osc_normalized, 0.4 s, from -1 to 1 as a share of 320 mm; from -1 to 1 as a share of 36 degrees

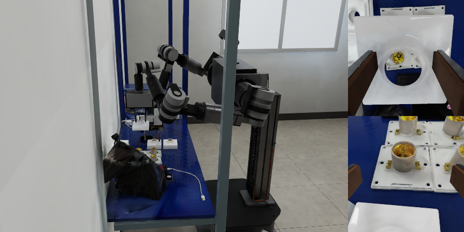R 465 31 66, -1 86 -52, 100 1 0, 73. L 528 142 235, -1 -18 -98, -100 7 0, 45. Camera 526 1773 847, -10 -93 -34, -99 11 0

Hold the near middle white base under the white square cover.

[-0.014, 0.163, -0.099, 0.000, 0.000, 0.000, -0.99, 0.000, 0.000, 0.000, 0.000, 0.000, 0.000, 1.00]
